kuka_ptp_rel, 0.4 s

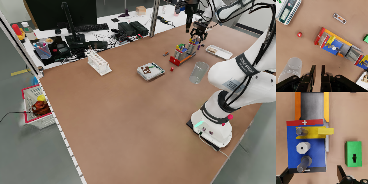R joints 43 30 -7 -106 15 139 -67, 523 -118 106, 0 15 -99, 100 5 1, 88. L joints -65 -2 36 -117 -15 117 -56, 466 219 313, -6 -23 -97, 58 -80 16, 16. Camera 4 1103 672, 47 -47 -75, -64 -76 8

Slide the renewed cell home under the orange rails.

R: PTP_REL {A1 -3.70, A2 2.30, A3 3.09, A4 -1.08, A5 5.50, A6 4.35, A7 -6.23}
R: GRIP(48.7)
L: GRIP(16.0)
